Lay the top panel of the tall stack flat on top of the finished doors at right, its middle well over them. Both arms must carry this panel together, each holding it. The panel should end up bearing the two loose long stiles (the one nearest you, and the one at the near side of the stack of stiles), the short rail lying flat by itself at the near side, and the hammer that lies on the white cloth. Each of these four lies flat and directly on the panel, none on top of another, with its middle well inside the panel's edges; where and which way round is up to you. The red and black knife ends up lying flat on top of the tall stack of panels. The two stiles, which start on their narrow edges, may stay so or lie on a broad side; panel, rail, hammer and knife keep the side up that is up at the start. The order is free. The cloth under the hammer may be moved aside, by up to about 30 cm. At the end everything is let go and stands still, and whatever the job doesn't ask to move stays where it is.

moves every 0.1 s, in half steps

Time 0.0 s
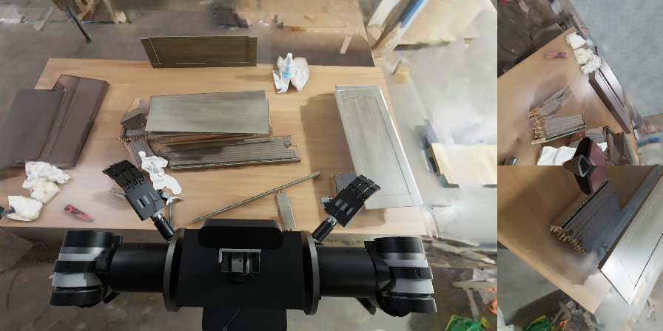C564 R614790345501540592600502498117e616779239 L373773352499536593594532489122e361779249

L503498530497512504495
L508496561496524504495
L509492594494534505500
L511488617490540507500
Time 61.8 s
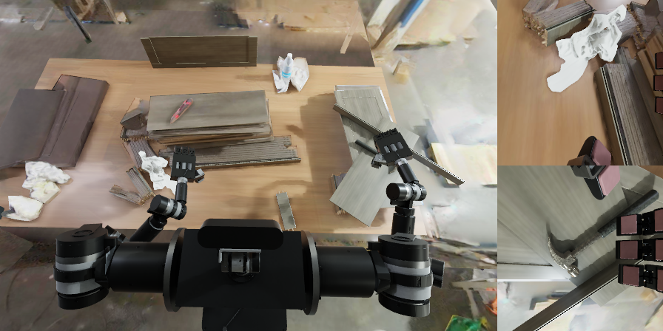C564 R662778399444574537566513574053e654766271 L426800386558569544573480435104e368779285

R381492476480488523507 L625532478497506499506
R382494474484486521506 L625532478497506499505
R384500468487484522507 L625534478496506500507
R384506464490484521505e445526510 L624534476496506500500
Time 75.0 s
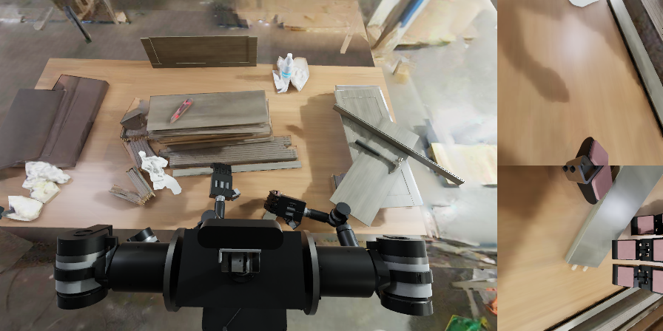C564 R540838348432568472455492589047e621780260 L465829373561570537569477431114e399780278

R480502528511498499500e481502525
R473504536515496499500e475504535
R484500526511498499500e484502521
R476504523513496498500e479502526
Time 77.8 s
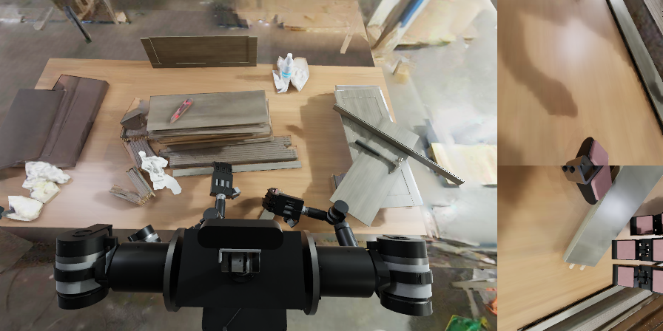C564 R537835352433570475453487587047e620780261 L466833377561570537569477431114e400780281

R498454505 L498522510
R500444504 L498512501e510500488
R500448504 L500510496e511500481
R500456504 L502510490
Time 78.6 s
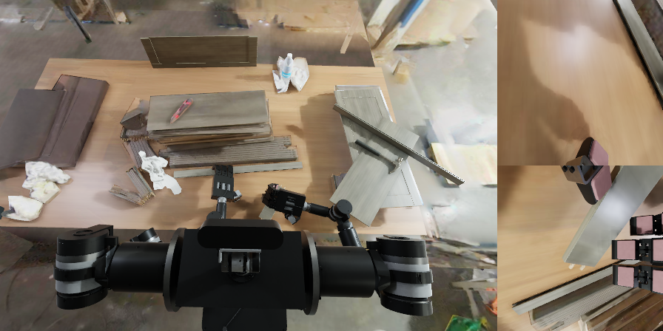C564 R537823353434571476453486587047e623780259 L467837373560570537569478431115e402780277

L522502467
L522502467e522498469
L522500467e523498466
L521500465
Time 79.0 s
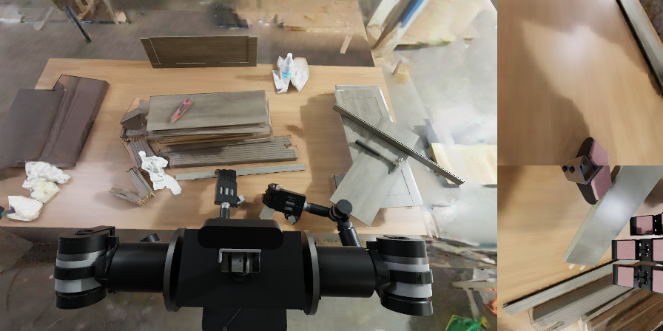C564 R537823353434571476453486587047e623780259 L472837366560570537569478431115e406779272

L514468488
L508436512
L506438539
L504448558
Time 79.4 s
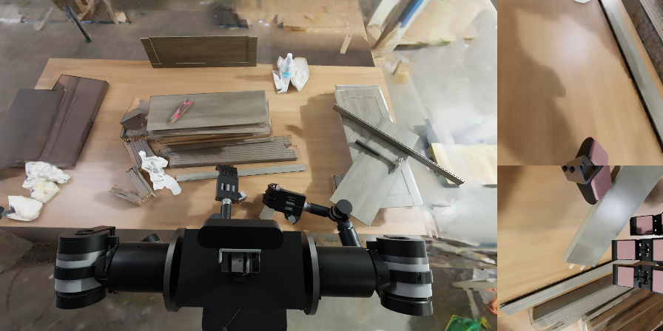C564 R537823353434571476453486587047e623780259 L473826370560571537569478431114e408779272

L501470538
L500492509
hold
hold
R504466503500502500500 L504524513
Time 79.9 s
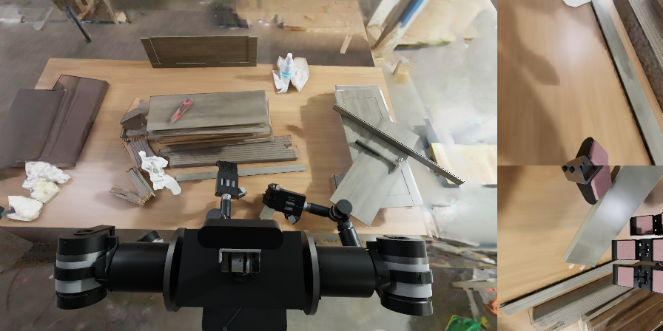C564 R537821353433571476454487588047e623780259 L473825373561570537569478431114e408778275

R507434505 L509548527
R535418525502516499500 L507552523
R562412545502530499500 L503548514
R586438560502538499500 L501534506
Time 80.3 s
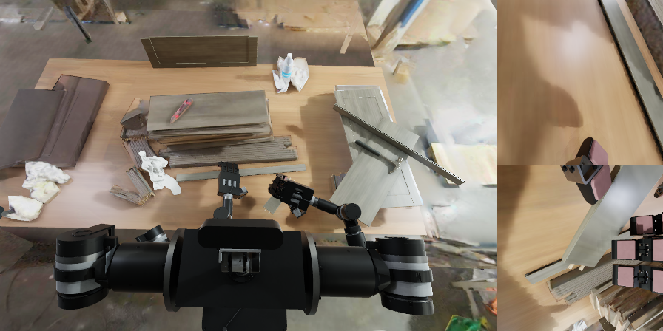C564 R547805360430571487468487594047e627779255 L475835377561570537569477431114e411777280

R602462570502544499500 L499522503
R607476567500548500500e519492471 L499512498
R610484564500548500500e513494473 L500506496
R614486555500546500500 L502504486
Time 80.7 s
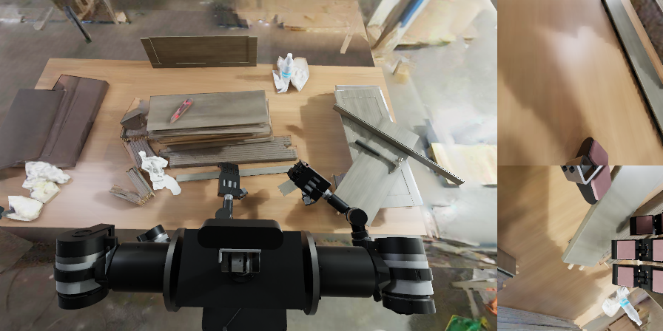C564 R570800375430571512504487599047e629777249 L475837377560570537569478431115e411777279

R617484551500548500500 L502502477
R620486543502546499500 L499500462500506500500
R620484539502546499500 L494500452500514500500
R622486531500546500500 L491502446499516498500
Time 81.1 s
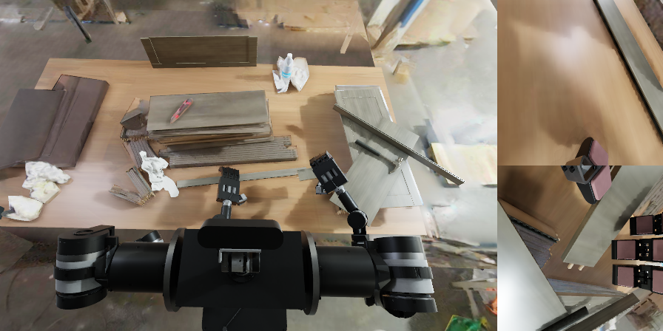C564 R597797384439571536538486591047e620778245 L474837368563570533564478426115e406779274

R623484524500546500500e435506499 L490502445499514498500
R626484516500546500500 L493478472500508500500
R628484510502544499500 L496454500
R627486499501544502500 L477434503e482502478
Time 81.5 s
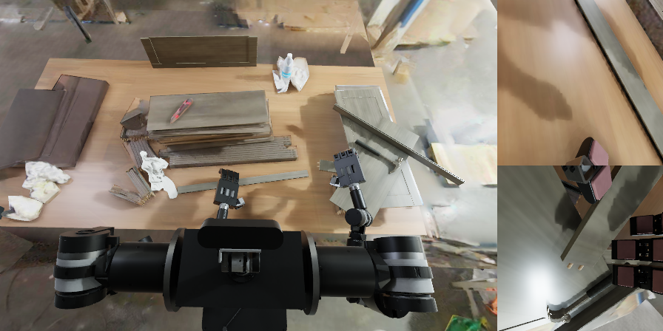C564 R625793387455571555567486573047e605779248 L472830364564571530560478423114e398781268

R627486495501544502500 L458422496e467506469
R626486489500544500500 L445426489
R626486484498544501500 L439430486
R622490484501542502500 L446442486
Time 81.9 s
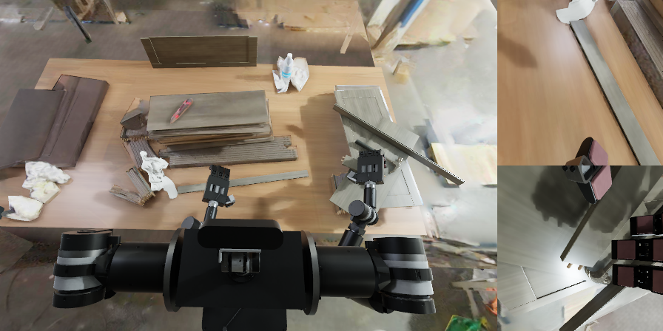C564 R653791384476571566587486547047e590778258 L461815362564570530560478423114e390782263

R617496484501542502500 L457454490
R575530489501528502500 L478476495
R534560497501512502500 L495494498
R514556497 Le492502515
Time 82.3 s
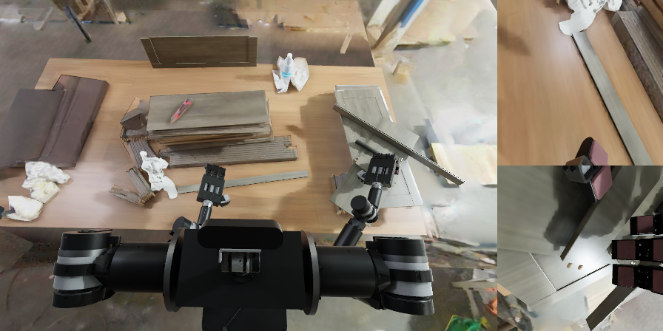C564 R667798382487571570594487531047e587777264 L457810361565570530560477423114e386782262

R504538498 Le492502520
R500518500
R500500500
R500500500
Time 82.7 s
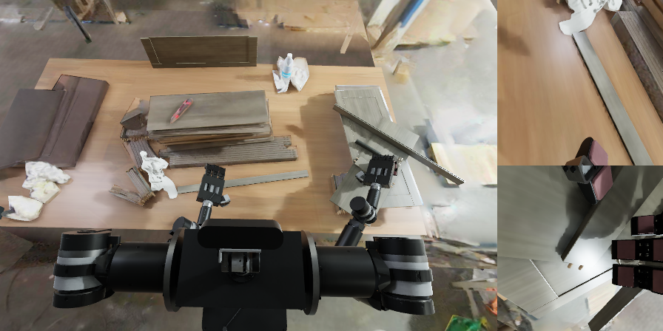C564 R667800383487570570594487531047e589778263 L457810361565570530560478423114e385782264

R502494499
R502492499
R504486500
R500488500
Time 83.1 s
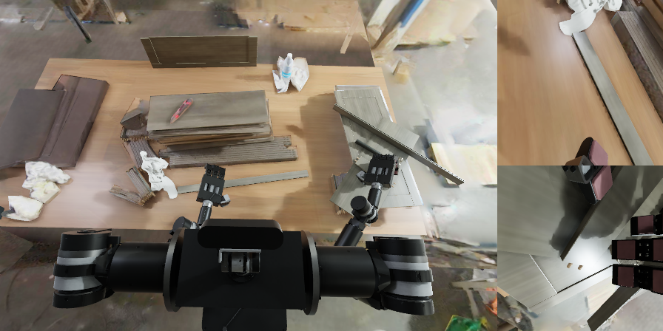C564 R668798382487571569594487532047e588778264 L457810361565570530560478423114e385782264

R498496501
hold
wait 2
R500504500 L472490512500498500500
R500508500 L442482522502496499500
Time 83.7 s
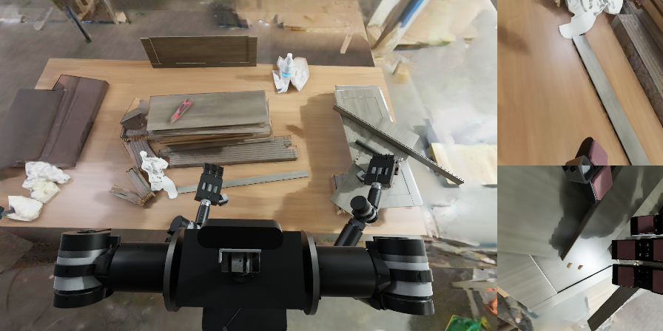C564 R668799382487571570594487531047e588777264 L452809362565570531560478424114e381782265

R499506498500500500519 L412474535504492500495
R499502498500500500519 L393468542504492500495
R497500499500500500523 L387466543503492501495e410488538
R497498499500500500517 L385466544503490501494e409484541
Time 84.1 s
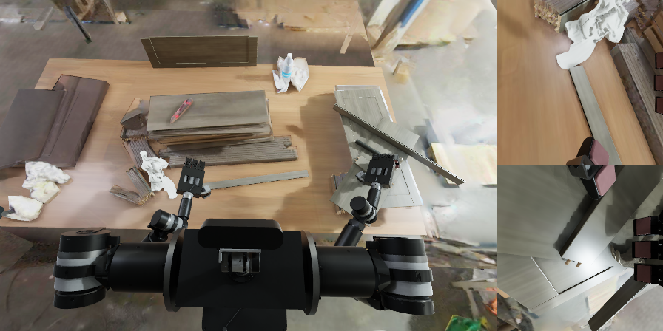C564 R667799382487571570594487531080e587777264 L430802370563569536565479427104e365780270

R496462496500500500509 L386464545505490502496
R495428494 L385466544505492502495
R467410492503496501500 L385466544504492500496
R439406490503492501500 L384464544504490500495
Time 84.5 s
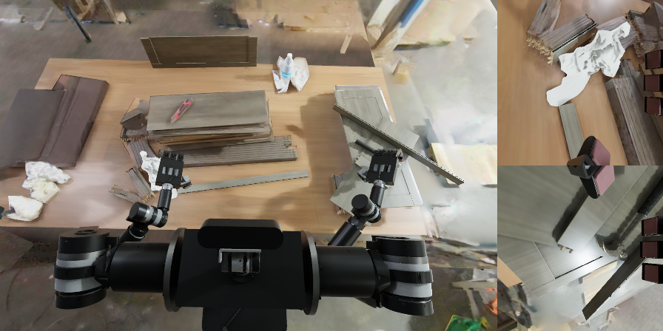C564 R662784380485571569593487534086e579775267 L406795380560568542570481431094e348775274

R404456496500484500500e439480486 L384464544504490500496e415458522
R377508503500478500500e455488444 L385464544503490501494e414454520
R369530502501478502500 L384464544504492503496
R371532501500478500500 L384464544505492502495
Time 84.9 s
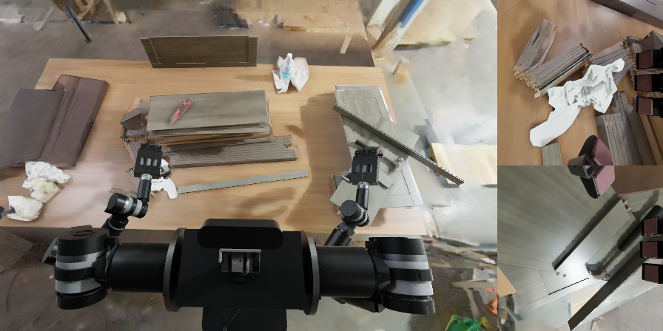C564 R637784381475570567587486547086e571772257 L382787389557567548574483435084e331766277

R369534502498476501495 L383466543505490502496
R369534502499476503495 L387466543503490501495
R372532503500478500500e515502441 L406470536503492501500
R372532503500476500500e520504450 L423474529503494501500
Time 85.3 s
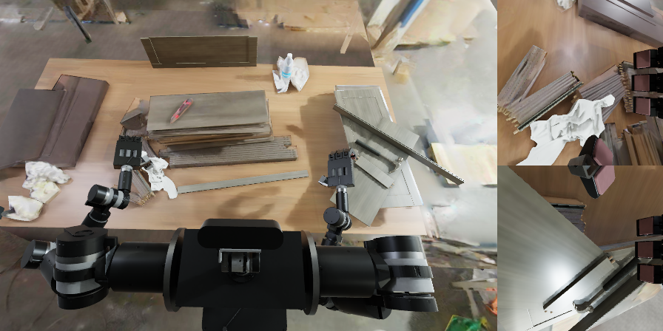C564 R609791382463570561578487562081e571772245 L361781397554566553578485439080e321757277

R369534502500476500500 L458488514
R371534501500478500500 L488496504
R369532502500476500500
R370532504498476501500
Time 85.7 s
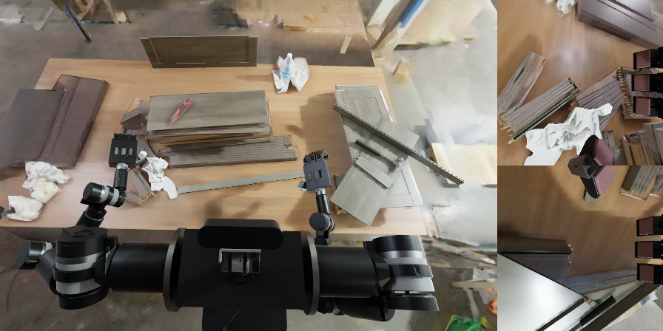C564 R581798382453570554566487574081e574773240 L357780398553566553578485440080e319755277

R372532503500476500495
R372530503500476500495e522512509
R372532503500476500500
R371530506502478499500
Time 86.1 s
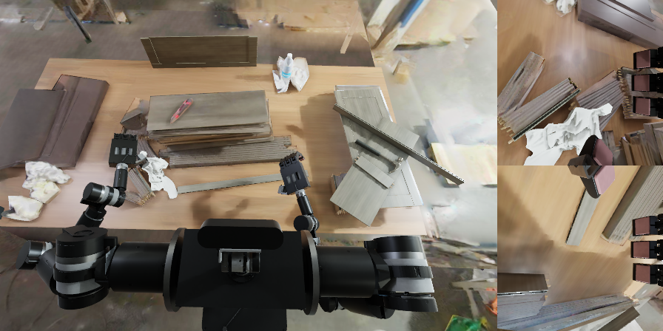C564 R553805383444570545552487585076e578775242 L357780398553566553578485440080e319755277

R373530505500478500500
R372530503500476500500
R370530504500476500500
R371530506500476500500
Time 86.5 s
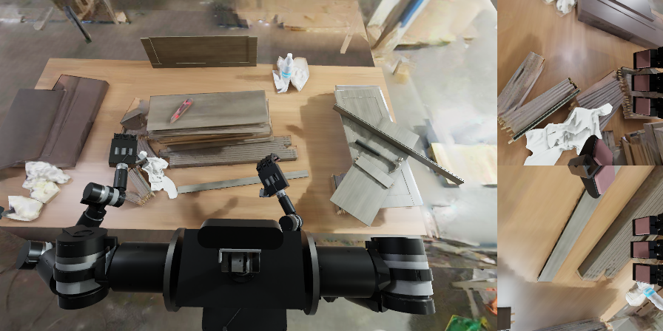C564 R525812384437570534536487592076e579777252 L357780398553566553578485440080e319755277

R373528505500476500495
R373528505502478499495
R394524506502482499500
R415518504502484499500
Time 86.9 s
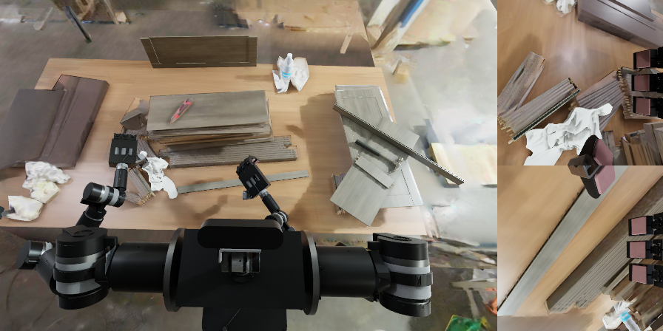C564 R501818385432569525522487597070e579778265 L357780398553566553578485440080e319755277

R456508502500490500500
R490500503
hold
hold
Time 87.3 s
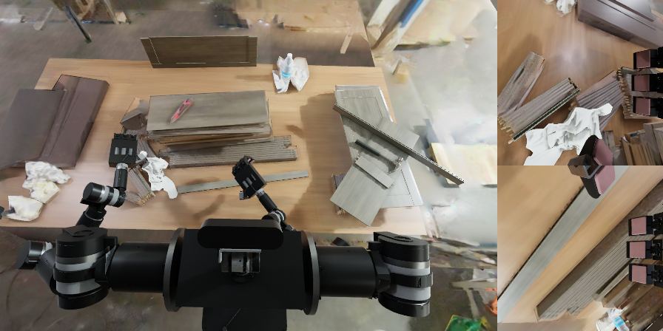C564 R497818385432569523519487597070e580778270 L357780398553566553578485440080e319755277

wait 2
R499528503
R499554507
R501566511
R502570513
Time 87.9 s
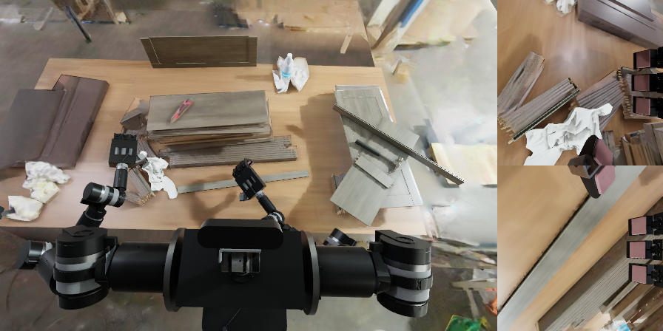C564 R497830386431569522520488597070e583778277 L357780398553566553578485440080e319755277

R501558511
R498542510
R498522505501500497480
R499506503501500497480
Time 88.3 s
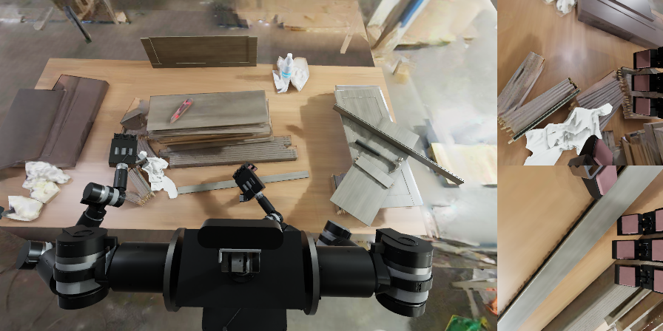C564 R497837388432570523519487597049e581776284 L357780398553566553578485440080e319755277

R500504500500500500482
R500504500500500500480e487498491
R500500500e485498487
hold
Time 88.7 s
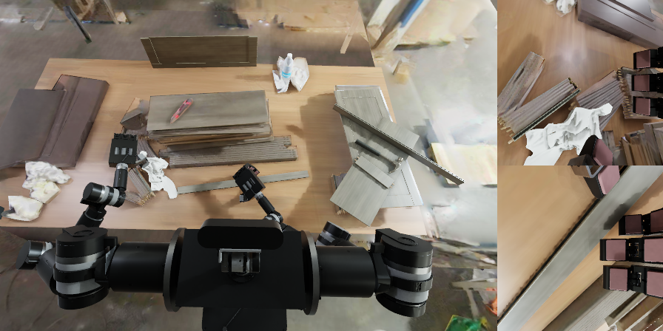C564 R497838388432570523519487597031e579776282 L357780398553566553578485440080e319755277

R500480500
R497462499
R502450499
R503440501
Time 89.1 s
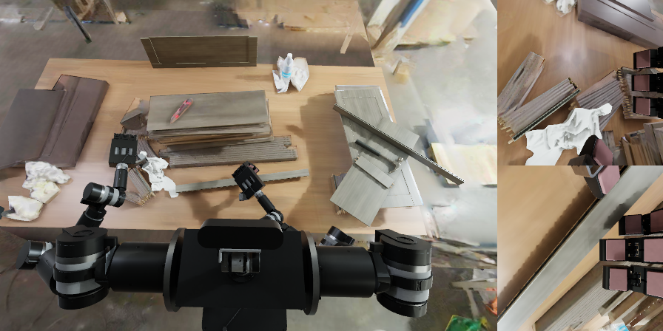C564 R497829388432570522519487597031e580777278 L357780398553566553578485440080e319755277

R504446503
R503456501
R504478500
R504496500
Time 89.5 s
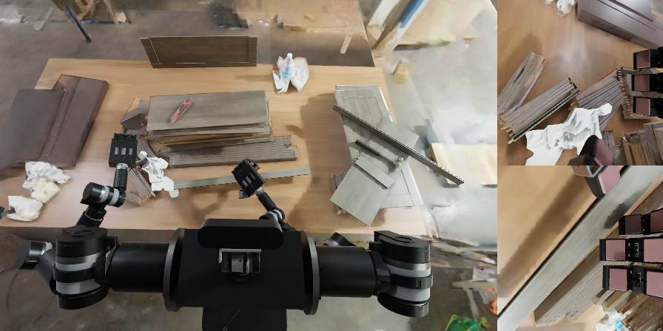C564 R497821388432570522519487597031e579777273 L357780398553566553578485440080e319755277

R504502503
R504500503
hold
hold
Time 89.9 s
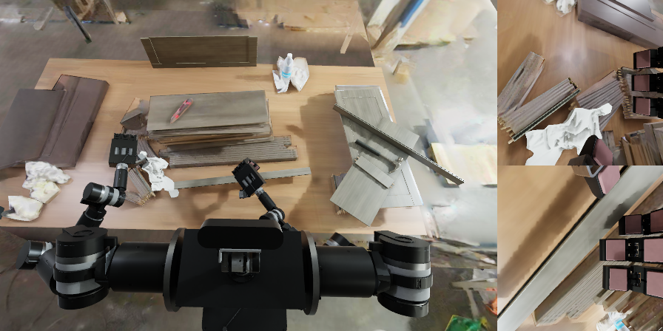C564 R497821388432570523519487597031e579777273 L357780398553566553578485440080e319755277

hold
hold
R513470498
R525440496
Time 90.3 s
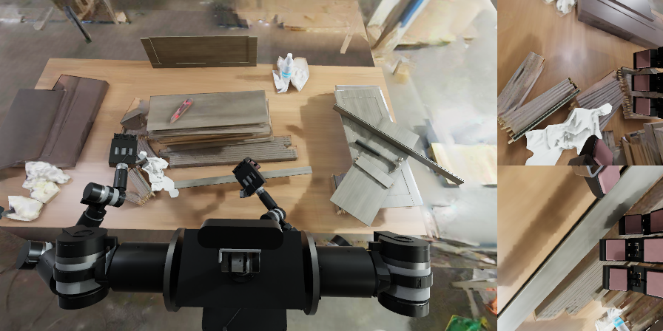C564 R499817388432570522519487597031e578777269 L357780398553566553578485440080e319755277

R549416491501504502500
R568400489501506502500
R589412485498510501500
R601424483498512501500
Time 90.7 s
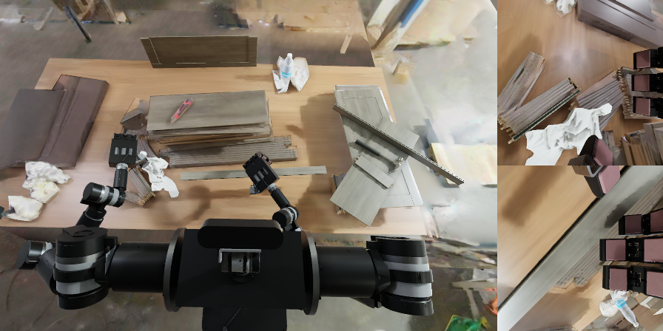C564 R514798385433570526524487596031e574776255 L357780398553566553578485440080e319755277

R613446480500516500500
R622464480500518500500
R624480476500520500500
R629490476500520500500
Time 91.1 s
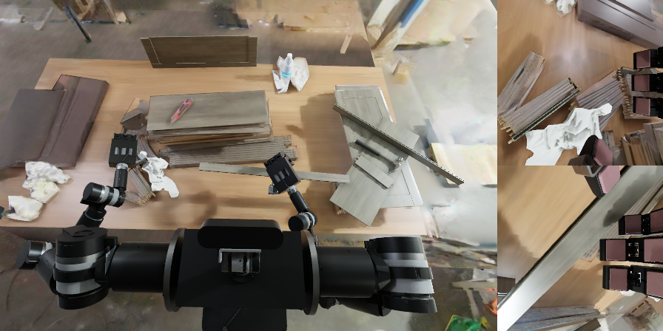C564 R540790381437570535537487592031e576775243 L357780398553566553578485440080e319755277

R627494477500520500500
R628494479502520499500
R629494476500520500500
R629494476499520498500e521494465
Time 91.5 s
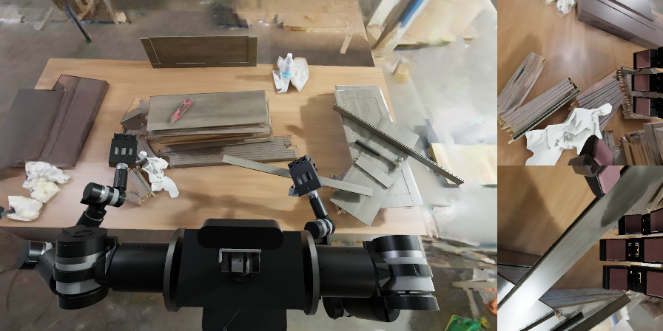C564 R564789376442569543548487587031e583775236 L357780398553566553578485440080e319755277

R627494477499520498500
R627492477500520500500
R630492478500520500500
R629494476500520500500
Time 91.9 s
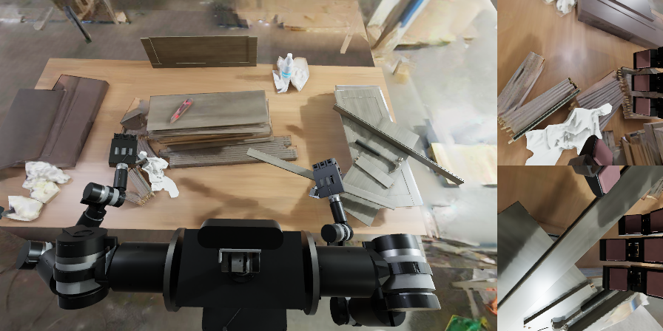C564 R595787371450569552562487577031e589774230 L357780398553566553578485440080e319755277

R629492476499520498500
R627492477499520498500
R628492479500522500500
R630492478500522500500
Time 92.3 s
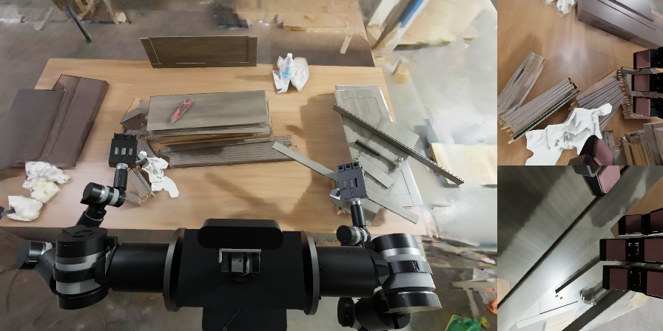C564 R623785366459570559574488566031e595774228 L357780398553566553578485440080e319755277

R629492476499520498500
R627492477499520498500
R613510480502518499500
R598530482502516499500e553496485
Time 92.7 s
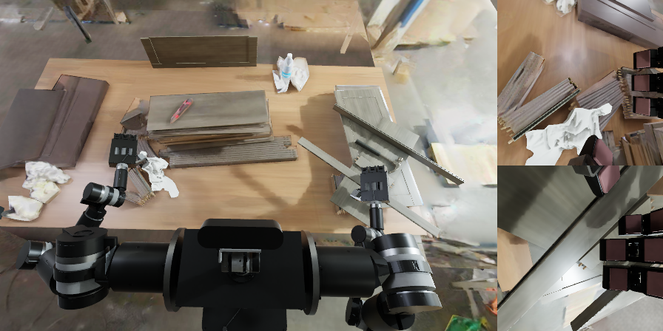C564 R648786362468569565582487555031e603774227 L357780398553566553578485440080e319755277

R555554490499508498500
R516570496
R501556497
R499536498
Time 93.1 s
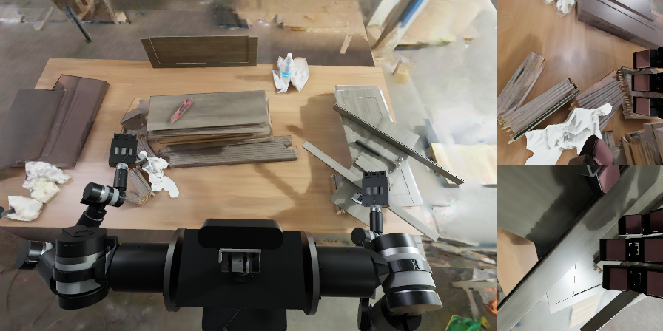C564 R652798361469569565583486554031e611772223 L357780398553566553578485440080e319755277

R500516500
R500504500
hold
hold
R502504499
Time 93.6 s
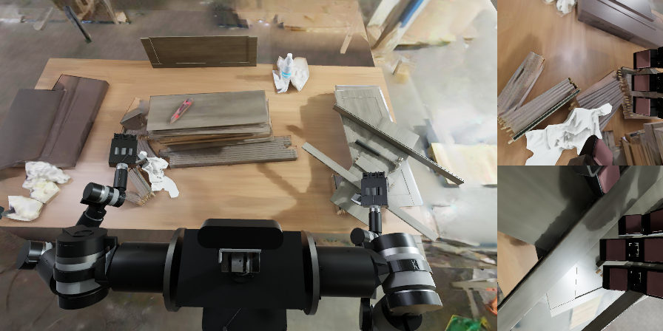C564 R652799361469570565583487554031e612772223 L357780398553566553578485440080e319755277

R502506499
R500504500498500501518
R497500499498500501518
R499498498500500500523
